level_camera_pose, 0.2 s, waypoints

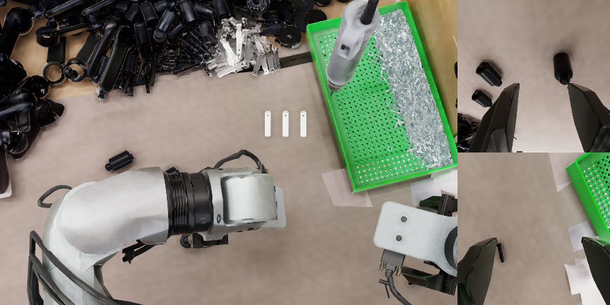R 180 764 67, -25 95 18, 32 -10 94, 69. L -89 790 94, -31 95 -1, 9 2 -100, 41. Camera 852, -6 97 22, 100 6 0
R545691267475595518532490594069 L478697273469595499509502400041

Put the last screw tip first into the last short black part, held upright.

R548694262484598510527494596070 L478697271465594498506501400042
